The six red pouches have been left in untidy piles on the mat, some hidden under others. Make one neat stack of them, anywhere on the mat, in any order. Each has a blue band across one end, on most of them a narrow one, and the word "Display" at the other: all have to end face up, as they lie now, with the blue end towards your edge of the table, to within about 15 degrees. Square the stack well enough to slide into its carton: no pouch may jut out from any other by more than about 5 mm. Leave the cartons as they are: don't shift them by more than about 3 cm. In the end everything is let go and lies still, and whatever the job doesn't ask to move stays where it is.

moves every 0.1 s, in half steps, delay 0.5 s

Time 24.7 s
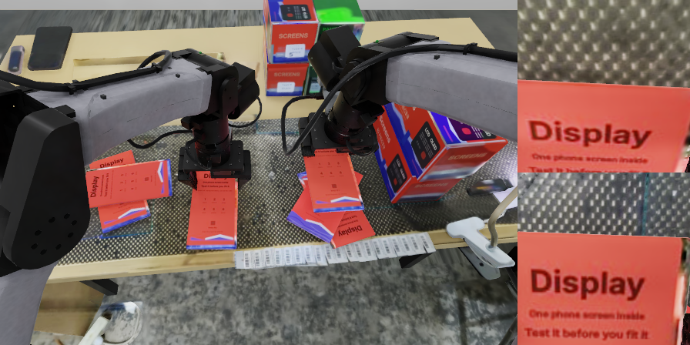C558 R533625337500596526599497510082 L480636324497600493600504506082

L519494499
L515492494
L517492496
L515492494
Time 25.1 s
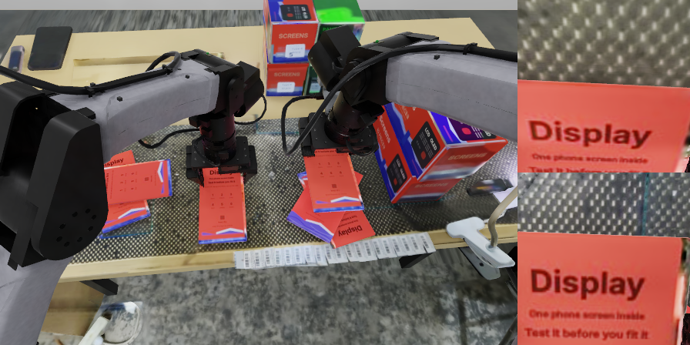C558 R533625337500596526599497510082 L483639329498600494599503512082

L515490494
L514492495
L509492496
L504496495
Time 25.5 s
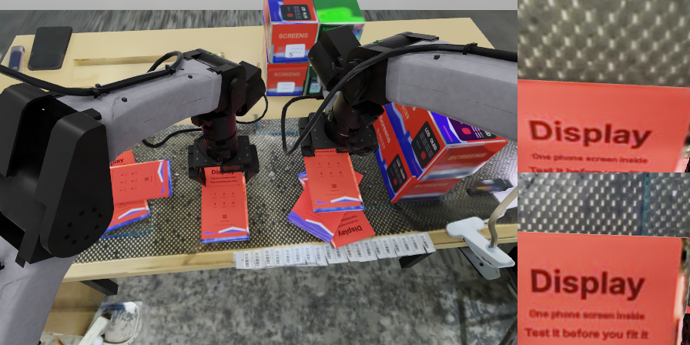C558 R533625337500596526599497510082 L483639329499600494599502513082

L497498495
L497500495
hold
hold
